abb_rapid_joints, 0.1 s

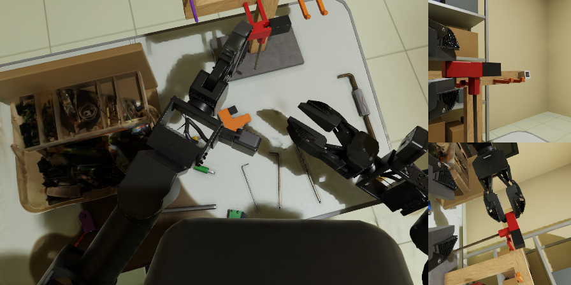R joints 51 -57 5 -124 -51 -31 14, 319 -188 160, 78 62 0, 59 -74 -33, 37. L joints -11 20 -44 -117 -73 6 -16, 473 -109 233, 73 -68 1, 2 0 -100, 24. Camera 156 24 780, 23 -5 -97, -23 -97 0
T_ROB_R: MoveAbsJ [51.0,-56.8,4.6,-123.6,-51.4,-31.5,13.9], vmax, fine, tool0;
T_ROB_R: g_MoveTo 36.9;
T_ROB_L: MoveAbsJ [-10.9,20.4,-43.8,-116.8,-73.1,5.9,-16.2], vmax, fine, tool0;
T_ROB_L: g_MoveTo 23.8;

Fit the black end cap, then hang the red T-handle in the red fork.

T_ROB_R: g_MoveTo 36.7;
T_ROB_L: MoveAbsJ [-11.6,20.8,-44.5,-116.7,-72.7,6.4,-16.1], vmax, fine, tool0;
T_ROB_L: g_MoveTo 0.0;
